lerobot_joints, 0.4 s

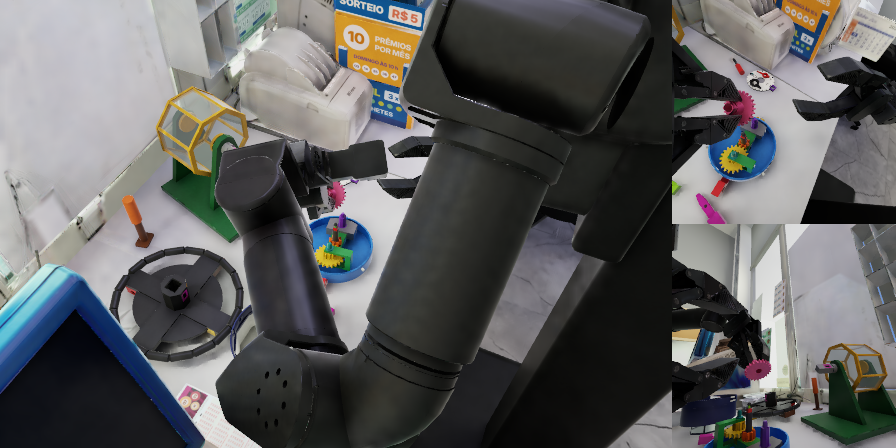R joints 32 -28 29 -89 -89 10 64, 188 -52 182, 66 69 29, 13 27 -95, 61. L joints -10 48 -44 -119 -39 -15 -56, 270 22 152, 5 -59 -80, -49 69 -54, 19. Camera -21 596 847, 27 -58 -77, -90 -43 0
{"right_j1.pos": 31.7, "right_j2.pos": -27.9, "right_j3.pos": 29.0, "right_j4.pos": -89.0, "right_j5.pos": -89.4, "right_j6.pos": 10.2, "right_j7.pos": 64.2, "right_grip.pos": 59, "left_j1.pos": -10.1, "left_j2.pos": 48.2, "left_j3.pos": -43.8, "left_j4.pos": -119.2, "left_j5.pos": -39.0, "left_j6.pos": -15.1, "left_j7.pos": -56.1, "left_grip.pos": 18}

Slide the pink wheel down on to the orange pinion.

{"right_j1.pos": 31.7, "right_j2.pos": -27.9, "right_j3.pos": 29.0, "right_j4.pos": -89.0, "right_j5.pos": -89.4, "right_j6.pos": 10.2, "right_j7.pos": 64.2, "right_grip.pos": 59, "left_j1.pos": -15.0, "left_j2.pos": 46.2, "left_j3.pos": -47.5, "left_j4.pos": -120.4, "left_j5.pos": -48.7, "left_j6.pos": -22.9, "left_j7.pos": -61.4, "left_grip.pos": 5}
